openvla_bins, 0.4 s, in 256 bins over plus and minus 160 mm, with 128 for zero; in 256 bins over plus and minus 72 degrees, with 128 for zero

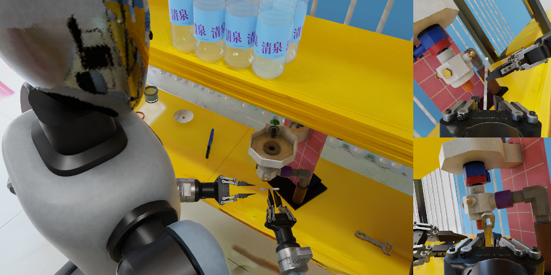R 203 170 1001, -12 -77 63, 98 1 20, 14. L 147 167 1022, 98 1 17, 2 99 -17, 24. Camera 924, 0 -70 -71

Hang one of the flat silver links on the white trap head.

128 128 128 128 128 127 0 128 128 128 128 128 128 61
